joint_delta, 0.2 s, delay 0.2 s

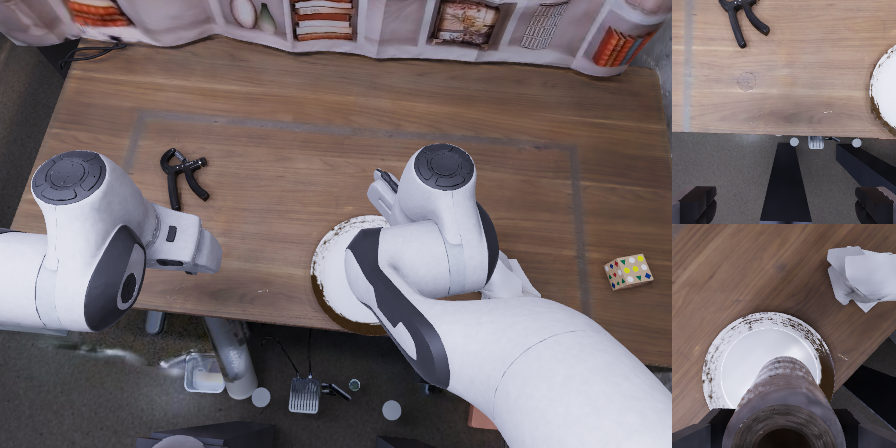R joints 10 -8 6 -147 1 139 108, 420 -127 230, 0 0 -100, -73 -68 0, 50. L joints 1 -37 0 -160 0 120 45, 322 254 307, -4 1 -100, 1 -100 -1, 78. Camera 147 -28 1020, 35 3 -94, 10 -100 0

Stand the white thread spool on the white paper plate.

R523521536476500548574492
